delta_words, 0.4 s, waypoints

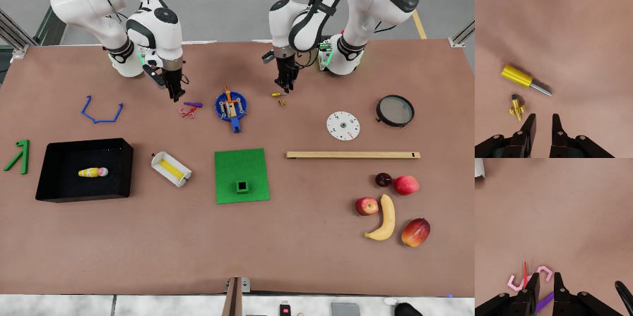R -291 835 580, -20 97 -17, -70 -1 72, 21. L 225 878 651, 25 93 -28, 77 -2 64, 22. Camera 939, -1 94 33, 100 2 0

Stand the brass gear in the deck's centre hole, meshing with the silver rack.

R right 0 tipaway 0 open 1 L left 2 up 6 near 4 tipnear 1 close 1
